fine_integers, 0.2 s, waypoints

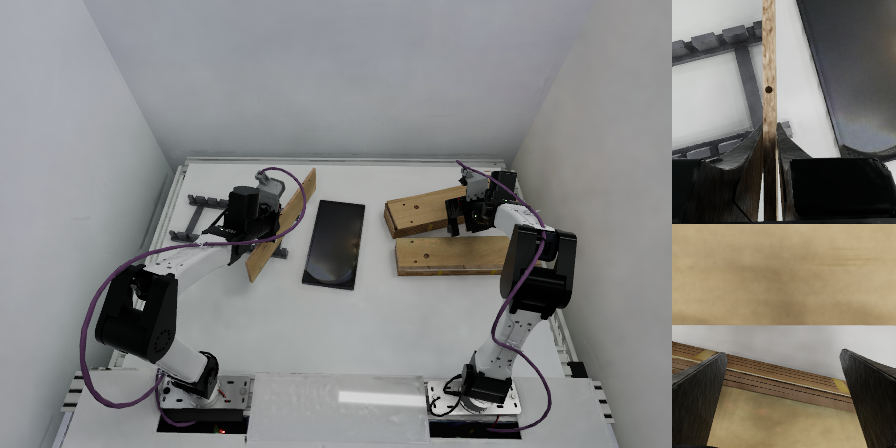R 452 -351 78, 60 19 -77, 29 -96 -1, 92. L 398 174 139, 75 -31 -59, -38 -92 0, 8. Camera -178 -6 972, 57 2 -82, 2 -100 -1
45243,-35134,7801,-28303,-4214,-10111,9163,39817,17412,13853,26019,-5208,13292,817

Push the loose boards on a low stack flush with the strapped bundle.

47914,-34871,8086,-28400,-3844,-10290,9180,39956,7910,15816,25442,-4456,14546,0
